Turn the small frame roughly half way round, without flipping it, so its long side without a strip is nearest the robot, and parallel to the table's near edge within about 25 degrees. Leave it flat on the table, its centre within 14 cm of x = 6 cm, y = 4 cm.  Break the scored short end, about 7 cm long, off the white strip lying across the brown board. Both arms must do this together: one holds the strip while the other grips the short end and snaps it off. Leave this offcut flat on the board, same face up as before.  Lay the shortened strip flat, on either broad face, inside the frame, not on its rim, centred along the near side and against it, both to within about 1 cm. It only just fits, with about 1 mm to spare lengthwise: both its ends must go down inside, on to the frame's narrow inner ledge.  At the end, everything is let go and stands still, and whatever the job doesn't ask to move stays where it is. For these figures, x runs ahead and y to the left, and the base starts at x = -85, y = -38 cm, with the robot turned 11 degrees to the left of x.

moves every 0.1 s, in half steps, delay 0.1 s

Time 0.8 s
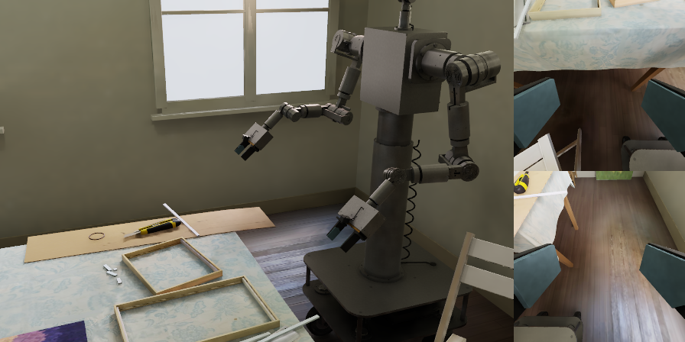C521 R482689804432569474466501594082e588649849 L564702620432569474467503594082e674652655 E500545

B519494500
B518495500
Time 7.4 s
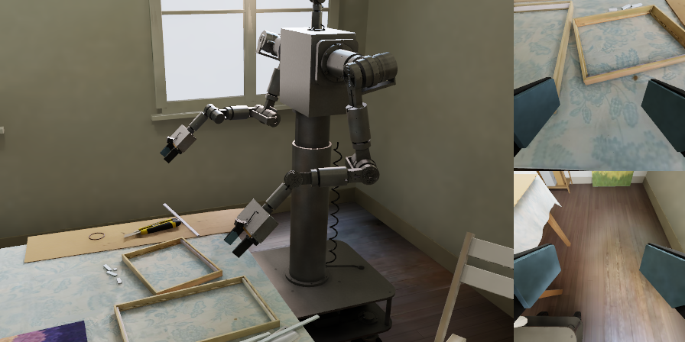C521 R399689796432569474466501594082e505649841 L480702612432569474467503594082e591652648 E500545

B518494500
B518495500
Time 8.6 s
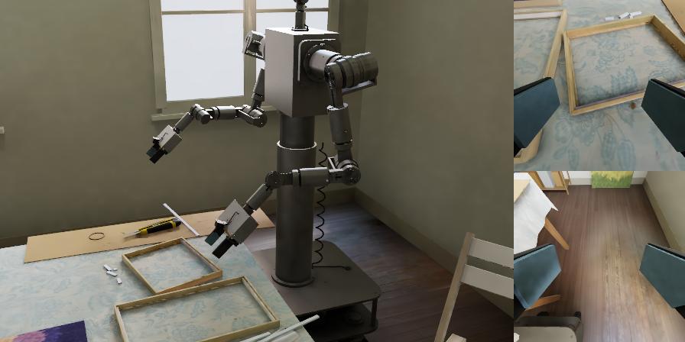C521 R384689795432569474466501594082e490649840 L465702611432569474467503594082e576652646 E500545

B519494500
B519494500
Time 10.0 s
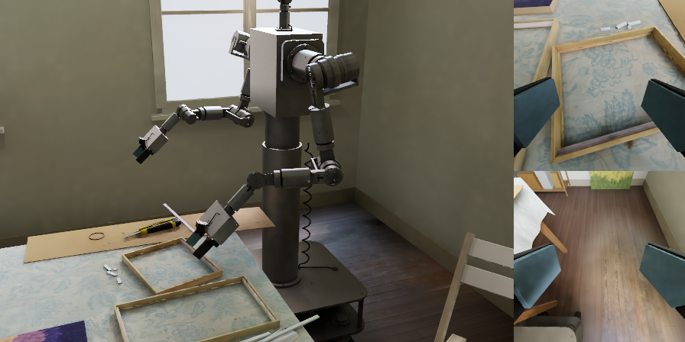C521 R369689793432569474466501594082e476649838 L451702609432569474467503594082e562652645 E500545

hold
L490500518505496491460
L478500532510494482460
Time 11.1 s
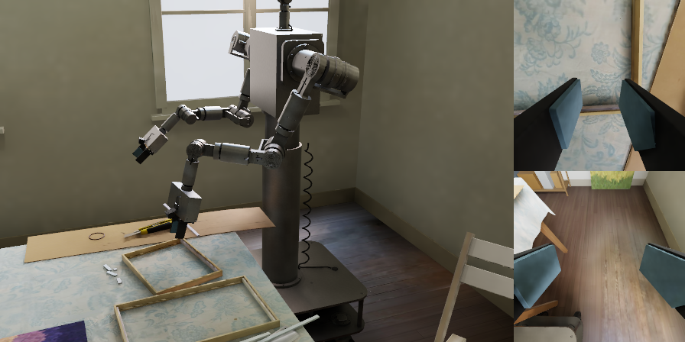C521 R369689793432569474465501594082e475649838 L433702638481598490449499586036e510636651 E500545

L456488557516490474500
L467486539511494481500e387332500
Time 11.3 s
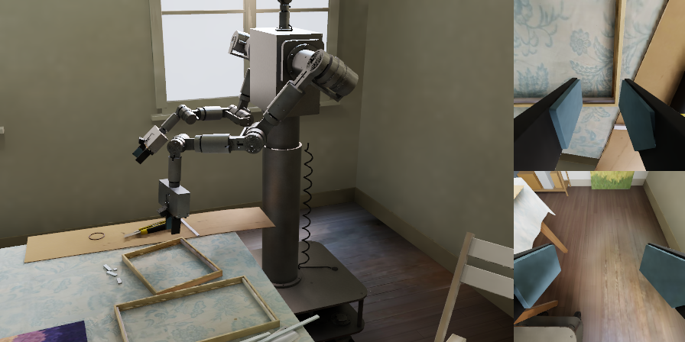C521 R369689793432569474465501594082e475649838 L428702645494600496446500584036e496623652 E500545

L481488517505496491500e433388497
L494488504e472452494
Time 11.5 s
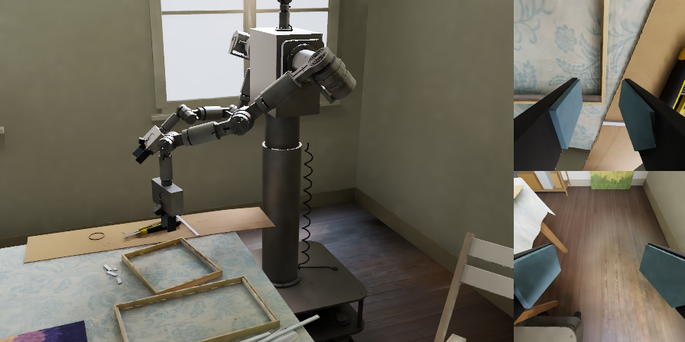C521 R369689793432569474465501594082e476649838 L425701649499600500444500583036e486608652 E500545

hold
hold
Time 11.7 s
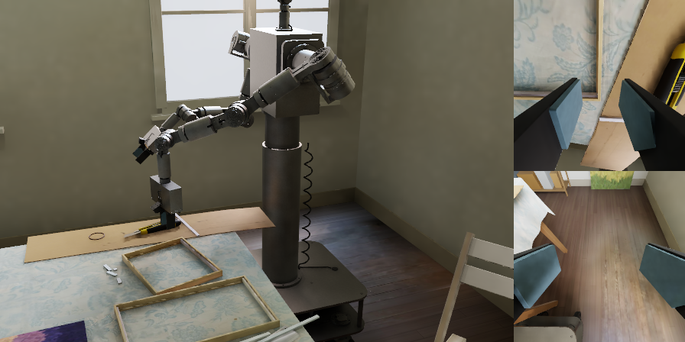C521 R369689793432569474465501594082e476649838 L425701650500600501444500583036e484605653 E500545

hold
hold
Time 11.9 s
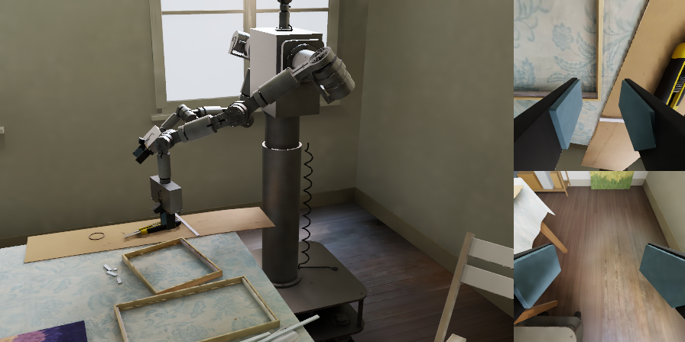C521 R369689793432569474465501594082e476649838 L425701650500600501444500583036e484605653 E500545

hold
Le502506494
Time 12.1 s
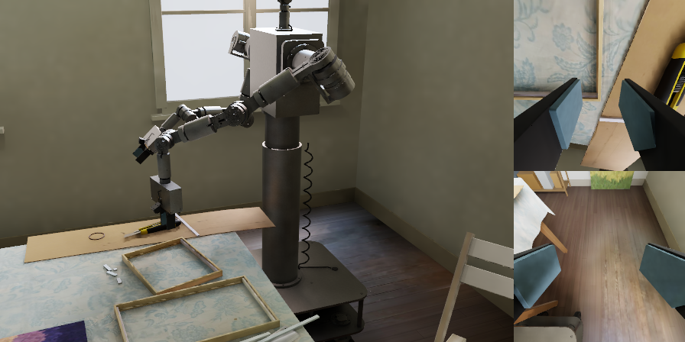C521 R369689793432569474465501594082e476649838 L425701650500600500444500583036e484605653 E500545

L499520497
L499542496e496532499
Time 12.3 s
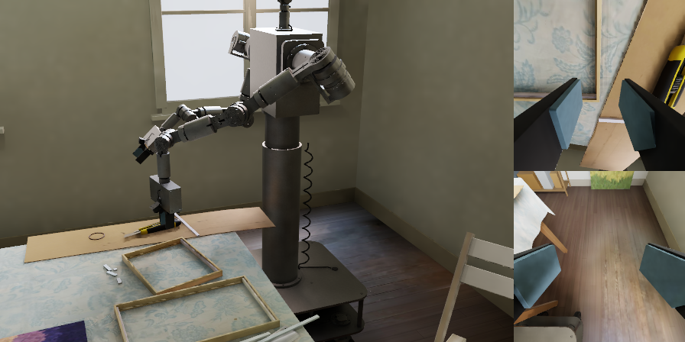C521 R370688793432569474466502594082e475651838 L425702650500600500443500582036e484607652 E500545

R498504499 L501556496499502497500
L501562496
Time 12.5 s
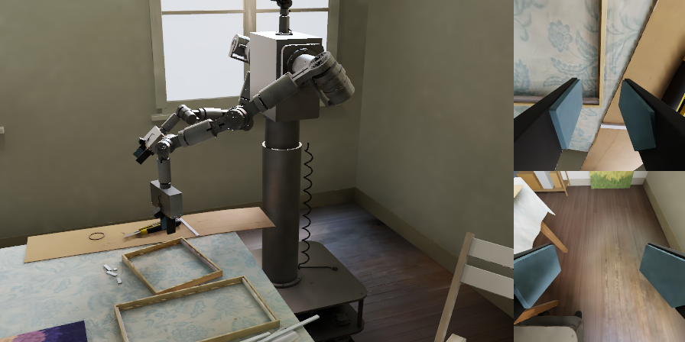C521 R370689793432569474466502594082e475654838 L425706649500600500444500583036e484609652 E500545

R500494500 L501552496
R500488500 L501540496
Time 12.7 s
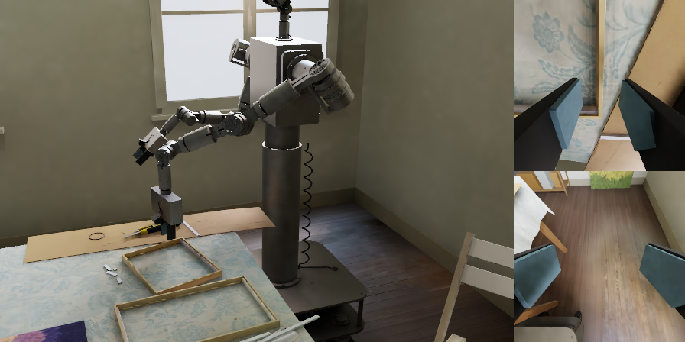C521 R369691793432569474466502594082e474658838 L425712649500600500444500583036e483614652 E500545

R502484501 L498530499
R502482501 L498524499
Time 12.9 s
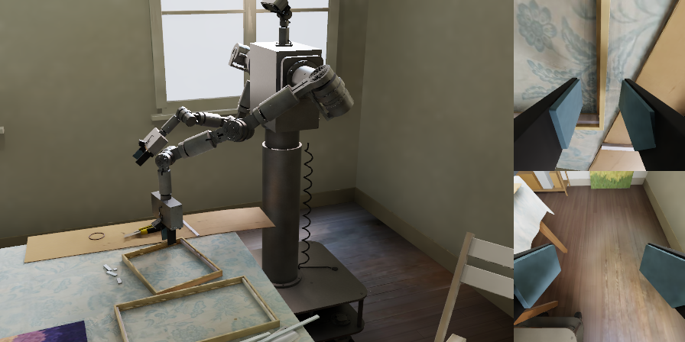C521 R369691793432569474466502594082e472662838 L425716649501600500444500583036e483618651 E500545

R502482501e490508499 L498514499
R504482501 L500504500e501512490
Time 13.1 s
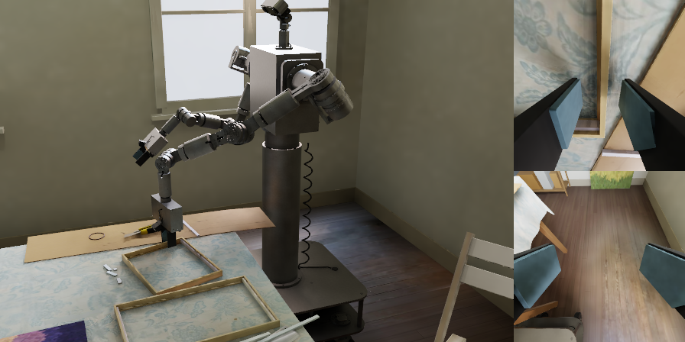C521 R369691793432569474466502594082e472664838 L425717649501600500444501583036e483620651 E500545

R502484501 Le503512492
R500488500
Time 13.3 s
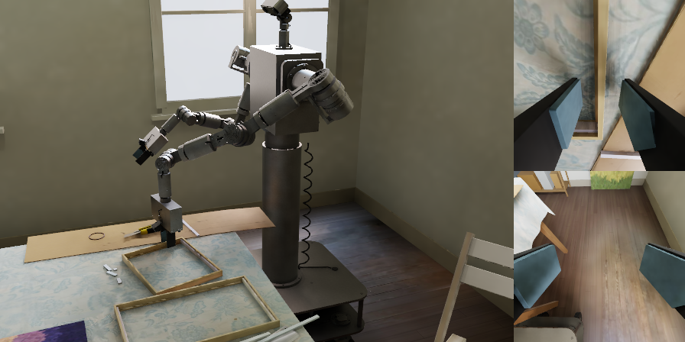C521 R370690793432569474466502594082e471664838 L425717649500600500444500583036e483620651 E500545

R500494500
hold
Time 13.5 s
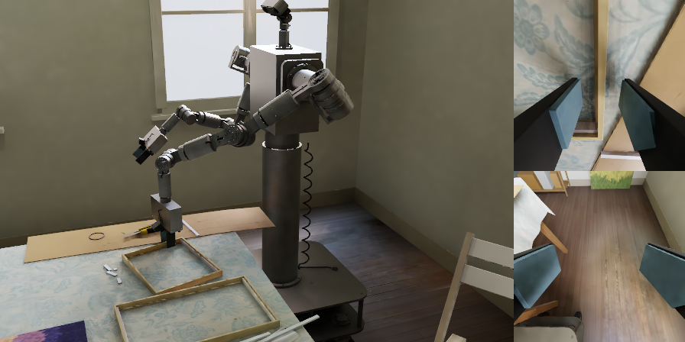C521 R369689793432569474466502594082e471664838 L425717649500600500444500583036e483620650 E500545

hold
hold
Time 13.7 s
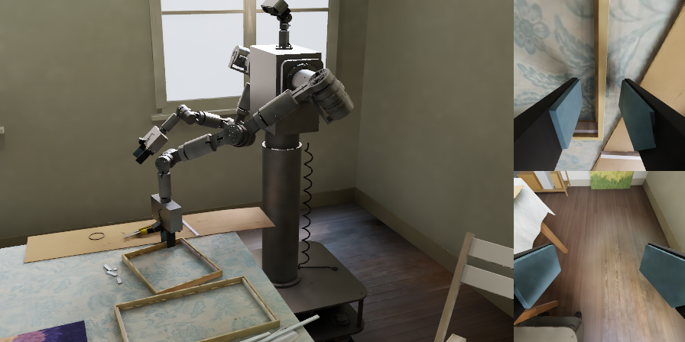C521 R369689793432569474466502594082e471664838 L425717649500600500444500583036e483620650 E500545

hold
hold
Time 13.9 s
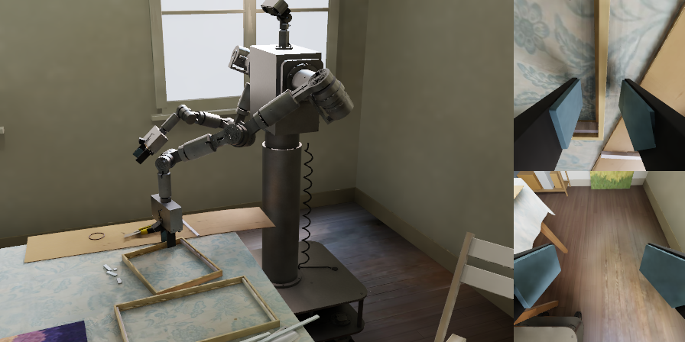C521 R369689793432569474466502594082e471664838 L425717649500600500444500583036e483620650 E500545

L500502500500500500465
L499502502502500501465
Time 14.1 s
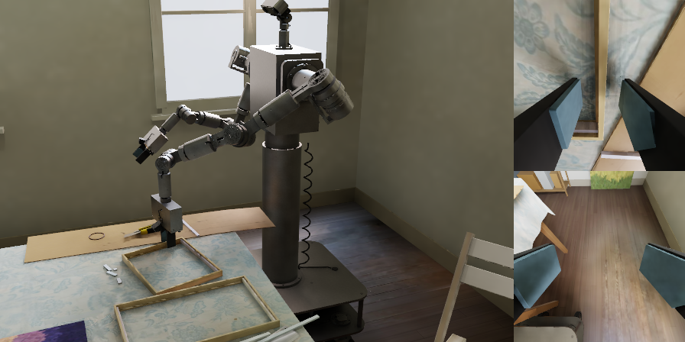C521 R369689793432569474466502594082e471664838 L425717649500600500444500583028e483620650 E500545

L500502500502500501481
hold
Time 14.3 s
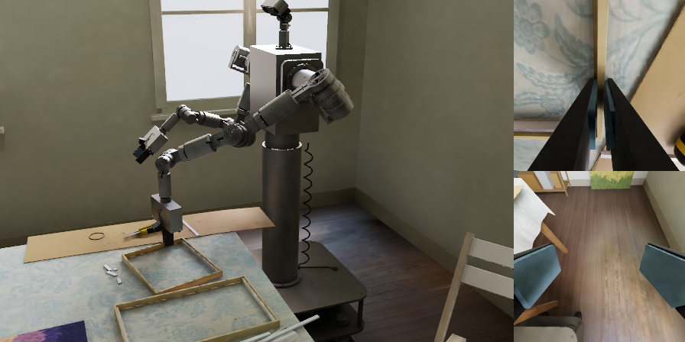C521 R369689793432569474466502594082e471664838 L425717649500600500444500583005e483621650 E500545

L500482500
L500462500
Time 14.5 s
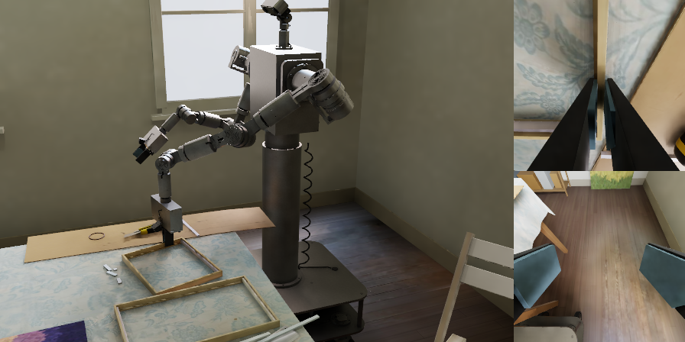C521 R369689793432569474466502594082e471664838 L425716649500600500444500583005e484622649 E500545

L536464500500524500496e552576438
L570466501500550500496e573590422
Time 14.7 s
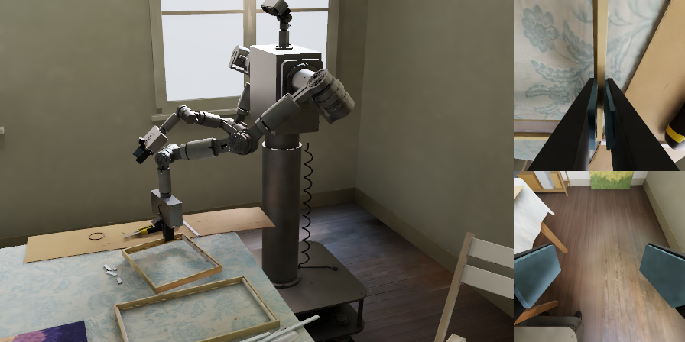C521 R369689793432569474466502594082e471664838 L427710650500600501451499587005e490631643 E500545

L594484493500564500496
L594490487500566500496
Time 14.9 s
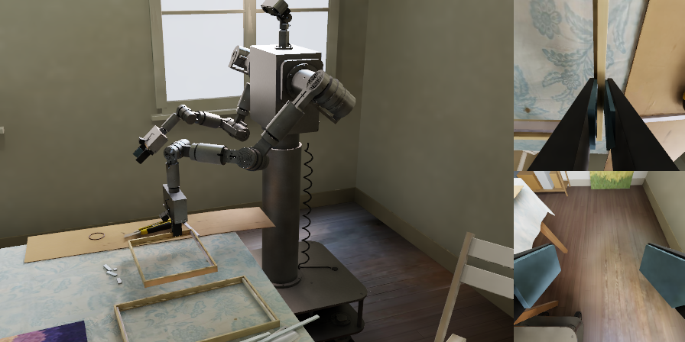C521 R369689793432569474466502594082e471664838 L435708650501600501468499595005e496638637 E500545

L593498476500566500496
L588500468500566500496
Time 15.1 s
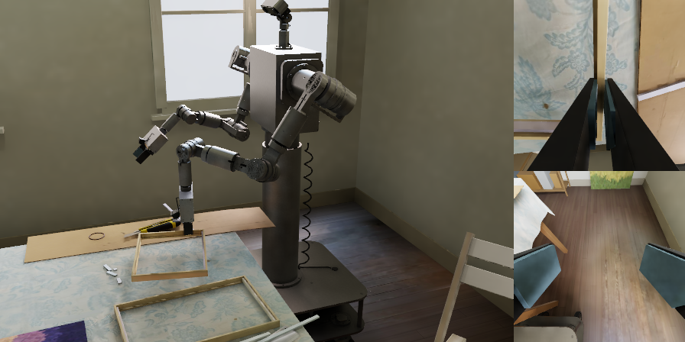C521 R369689793432569474466502594082e471664838 L447707648501600501501499600005e506645628 E500545

L584502454500564500496
L577502445500564500496
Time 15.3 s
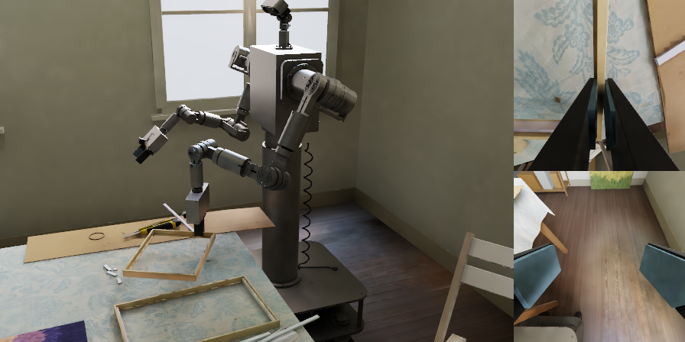C521 R369689793432569474466502594082e471664838 L454707645501600501520499598005e512646622 E500545

L570502436498566499496
L563500431499566502496
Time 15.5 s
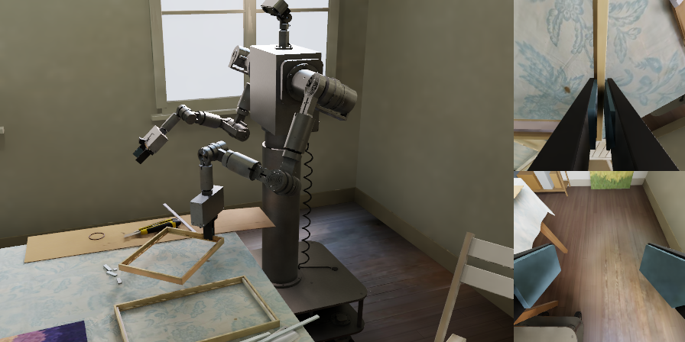C521 R369689793432569474466502594082e471664838 L463707639501600500545499589005e519646613 E500545

L553500423499564502496e562482433
L544500418498566499496e555474441
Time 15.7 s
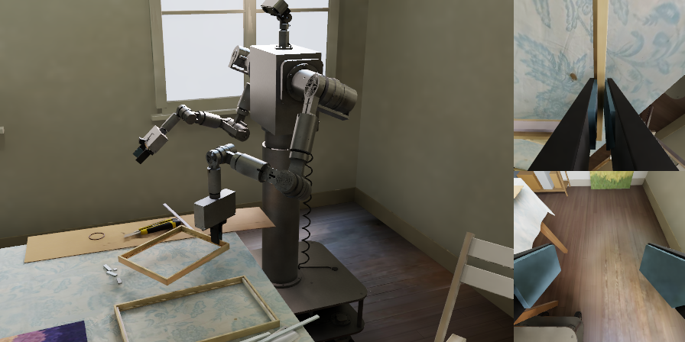C521 R369689793432569474466502594082e471664838 L471707629501600500572499569005e527643603 E500545

L531500418498566499496
L522498414497564501496
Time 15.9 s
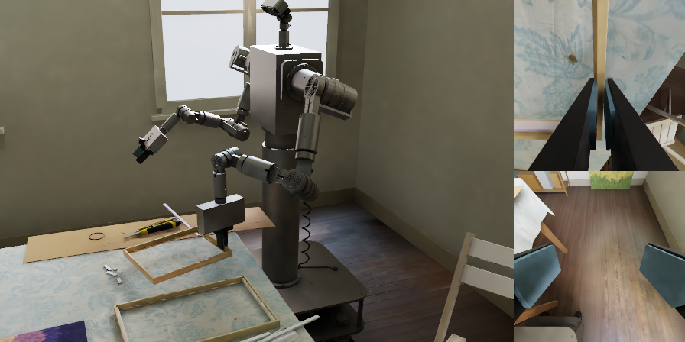C521 R369689793432569474466502594082e471664838 L474708623502600500585499553005e530640598 E500545

L511498415500564500496
L500498415500564500496
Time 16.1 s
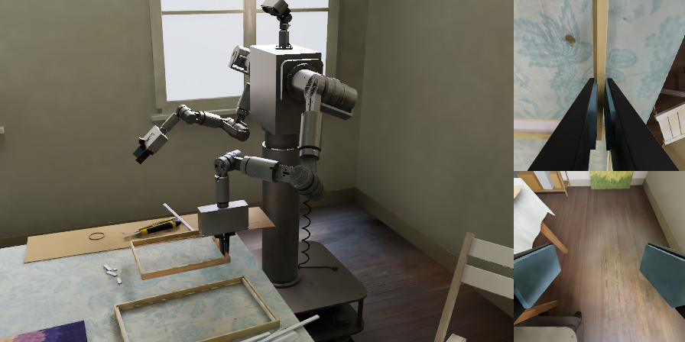C521 R369689793432569474466502594082e471664838 L476708612502600501597498523005e534634591 E500545

L486496419497564501496
L479496422497564501496
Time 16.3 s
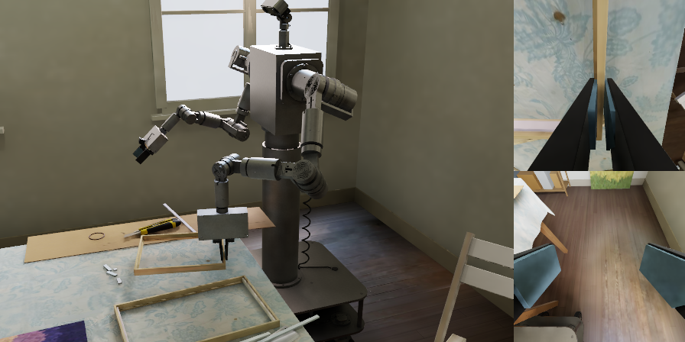C521 R369689793432569474466502594082e471664838 L475708606501600500600499504005e535630589 E500545

L469496432499566502496
L460496439500566500496e469486504
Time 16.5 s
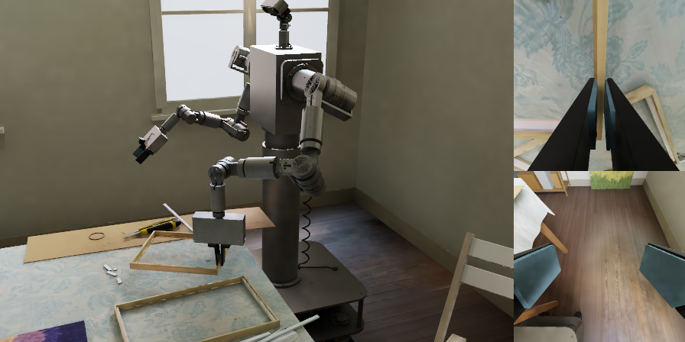C521 R369689793432569474466502594082e471664838 L472708596501600500596499471005e532626587 E500545

L450498448500564500496e454494516
L442498460499564502496
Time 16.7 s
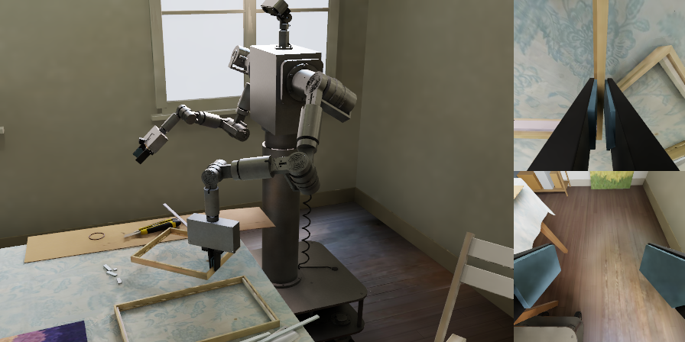C521 R369689793432569474466502594082e471664838 L468708591502600500588498453005e529625588 E500545

L435502468499566502496
L432510478500566500496
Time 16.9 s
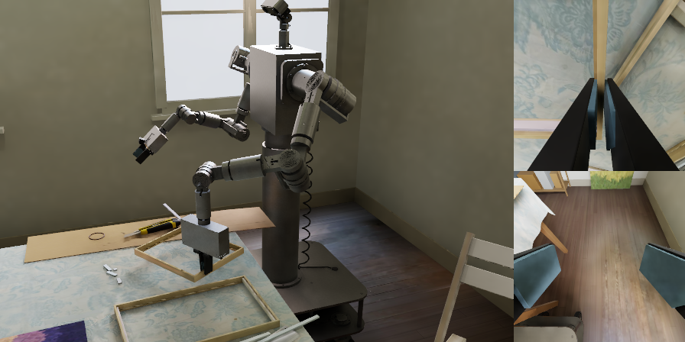C521 R369689793432569474466502594082e471664838 L462708586501600499573499431005e522623590 E500545

L434518489499560502496
L438526495501556503496
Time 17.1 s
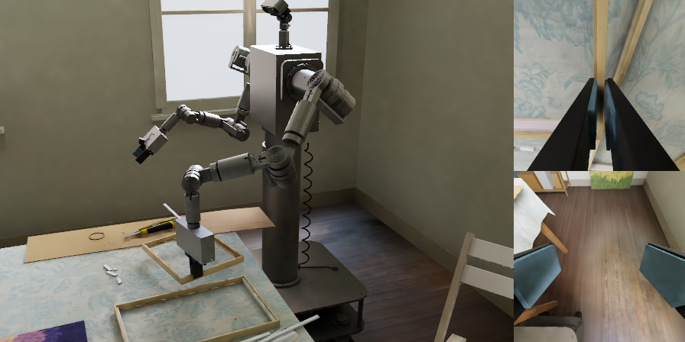C521 R369689793432569474466502594082e471664838 L455710584501600499553499415005e514622595 E500545

L464532500502530501496
L490534505
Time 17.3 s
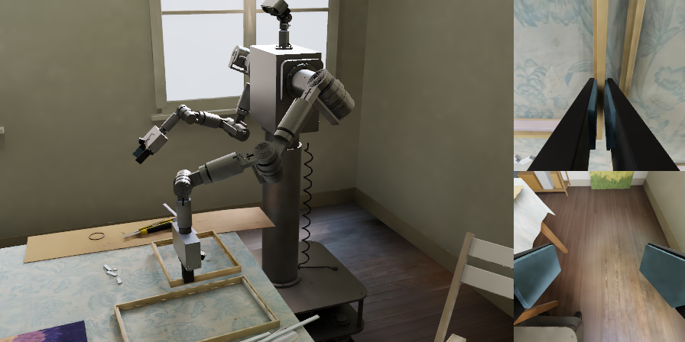C521 R369689793432569474466502594082e471664838 L448714584500600500537500407005e506621601 E500545

L499524502
L500514500
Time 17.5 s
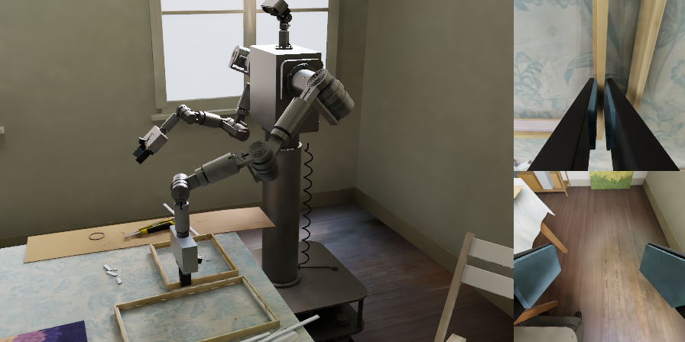C521 R369689793432569474466502594082e471664838 L448716584500600500537500407005e504621603 E500545

L500508500
L500504500
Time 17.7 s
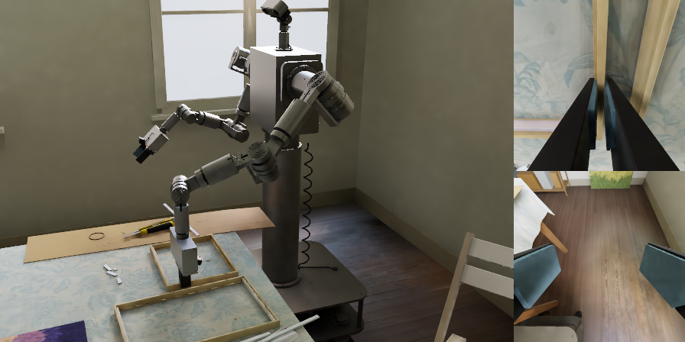C521 R369689793432569474466502594082e470666838 L448717584500600500536500407005e503622603 E500545

hold
R502496501
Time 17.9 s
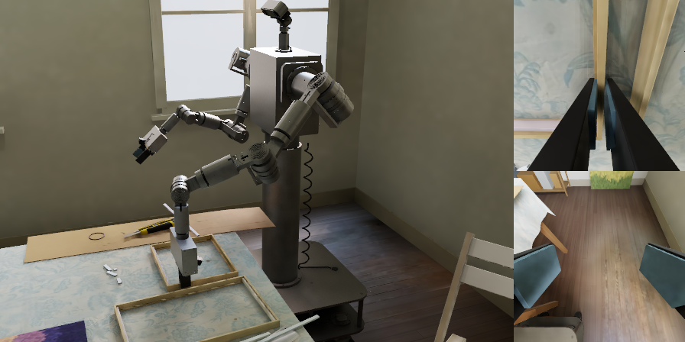C521 R369689793432569474466502594082e470666838 L448717584500600500536500407005e503622603 E500545

R500496500
hold
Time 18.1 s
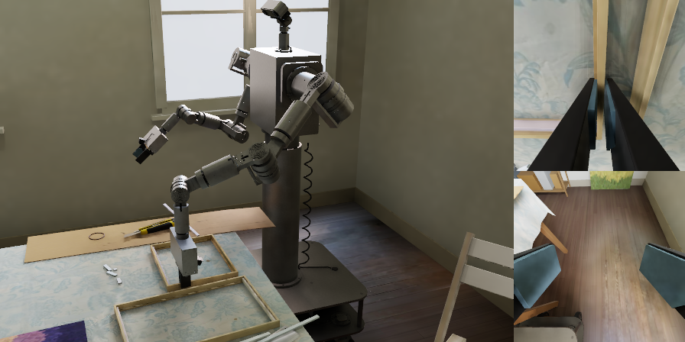C521 R369689793432568474466502594082e470666838 L448717584500600500536500407005e504622602 E500545

hold
R516502485496508492460 L500500500500500500527
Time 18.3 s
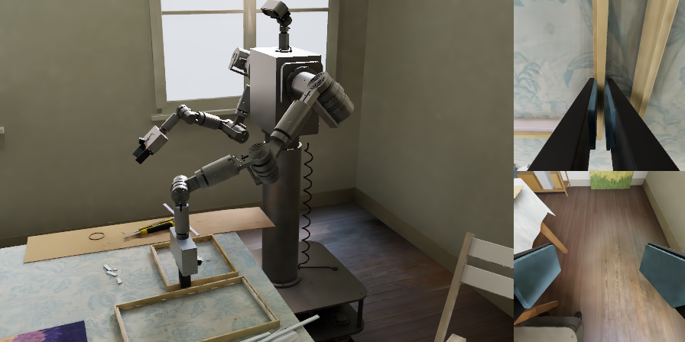C521 R369689793432569474466502594082e470666838 L448717584500600500536500407005e504622602 E500545

R532506469493516485460 L500500500500500500527
R551506446487524476463e493498453 L498480499500500500514
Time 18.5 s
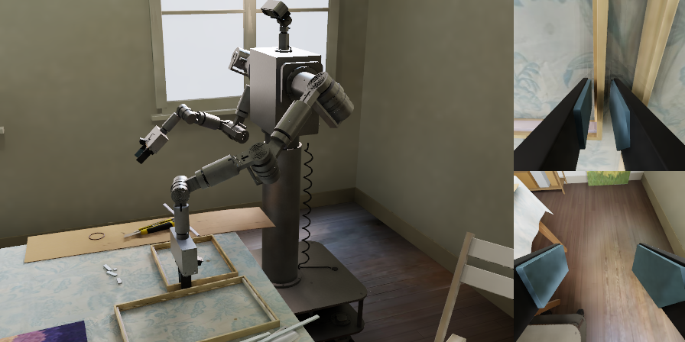C521 R373690791435572477472506596049e470666834 L448717584500600500536500407031e504622602 E500545

R566508432484530469481e490494437 L500460500
R567508430484530467492 L498450525500488500500
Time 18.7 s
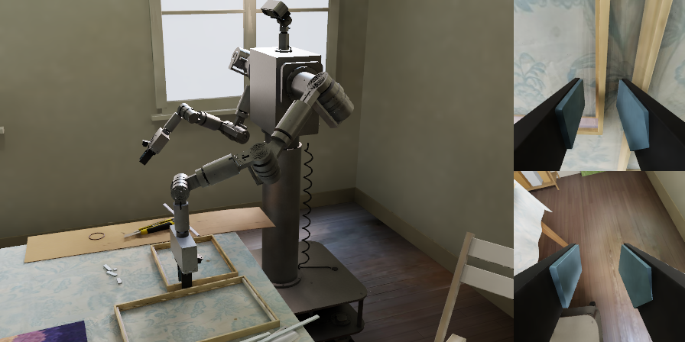C521 R378691786440577479482512598036e469666829 L448715585500600500536500407031e505622601 E500545

R568508427484532467500 L495444549500474500500e525512483
R567506426484532469500 L492466578500462500500e518534504
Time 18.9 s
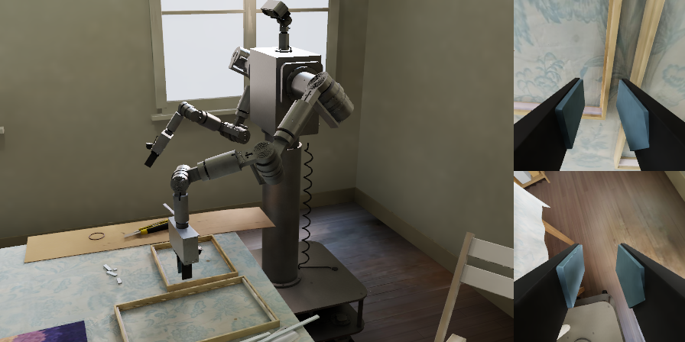C521 R386692778448583481496519598032e470665820 L448708588500600500543500410031e507621598 E500545

R568506427482532468500e494484445 L489490602499450502500
R570508427482532466500e490482456 L490494611500450500500
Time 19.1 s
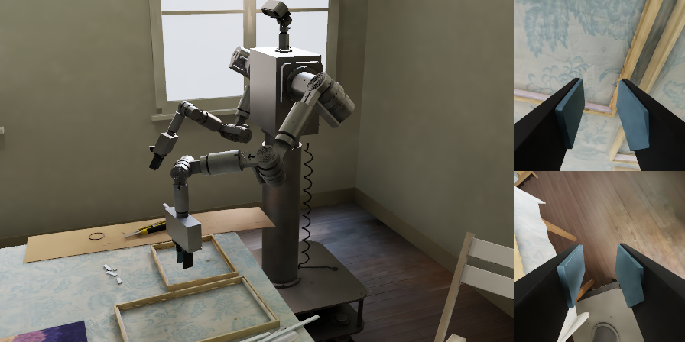C521 R394692770456588482512526596031e470663811 L447705597500600500559500419031e509624599 E500545

R567508432486532467500 L491494609500450500500
R568508429484532467500 L490494611500448500500
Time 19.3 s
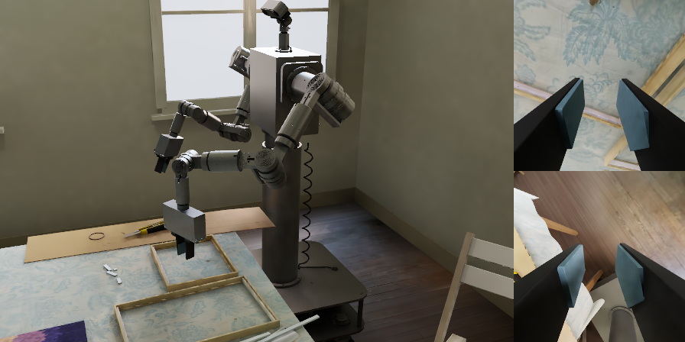C521 R401694763466592481528529592031e470661806 L446704609500600500575499434031e508628602 E500545

R570508427482532466500e503484461 L490494611502450501500e482548562
R570508427484532467500e488490485 L488496612502450501500e481550572
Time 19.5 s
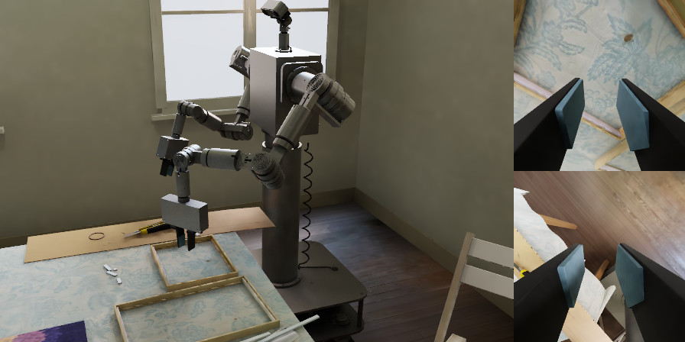C521 R409695755476595479544530585031e471659800 L445704621501600499587499451031e506632608 E500545

R566508434486532467500 L489500615502448501500
R566508434484532467500 L489498613502448501500
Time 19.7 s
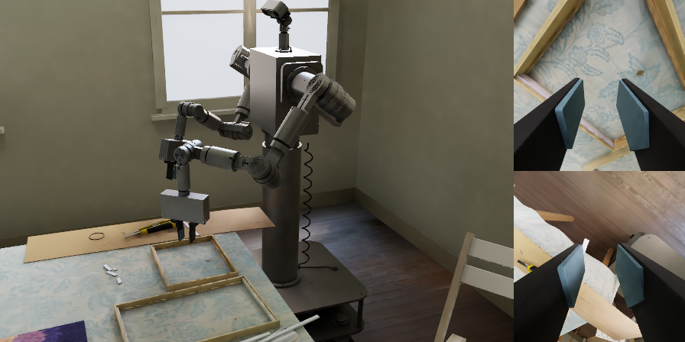C521 R417696747486596475558528576031e470658798 L444703633501600500595499470031e503637615 E500545

R569508431484532469500 L489500613502450501500
R568508433486532467500 L489502613500450500500
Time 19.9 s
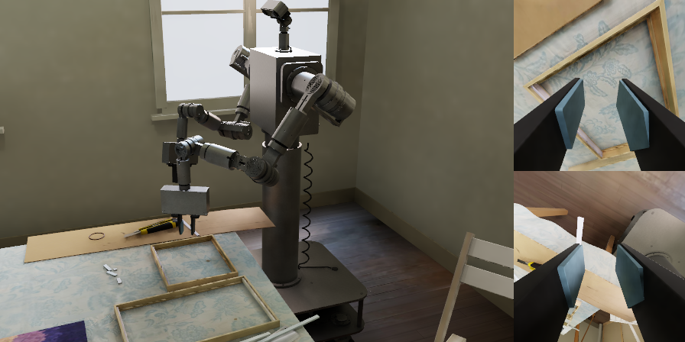C521 R424696740495595471571524566031e470657797 L442703645501600500600499491031e501639624 E500545

R568510433484530467500e496502505 L491502614500448500500
R568510433484532467500 L489502613502448501500
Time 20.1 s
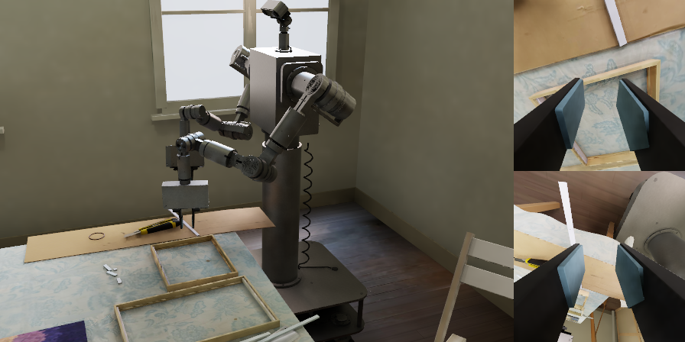C521 R434697729505592462584517552031e470657797 L441703660501600500599499517031e497642635 E500545

R567510437486532467500 L491502614502448501500
R554508449488524474500 L493500597502456501500
